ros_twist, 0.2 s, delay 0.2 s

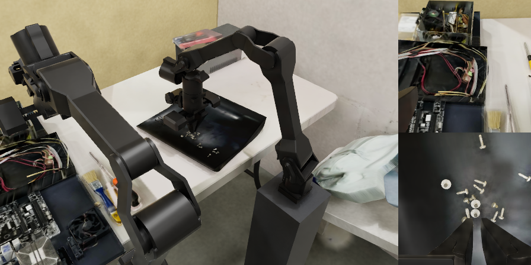R 344 -169 36, 0 0 -100, 7 -100 0, 6. L 350 222 298, 78 -2 -63, -3 -100 -1, 86. Camera -286 367 718, 57 -51 -64, -66 -75 1

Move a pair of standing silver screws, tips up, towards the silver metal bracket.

right_twist: {linear: {x: 0.010, y: 0.002, z: -0.033}, angular: {x: 0.00, y: -0.01, z: 0.00}}
right_gripper: {position: 0.008}
left_twist: {linear: {x: 0.000, y: 0.000, z: 0.000}, angular: {x: 0.00, y: 0.00, z: 0.00}}
left_gripper: {position: 0.086}
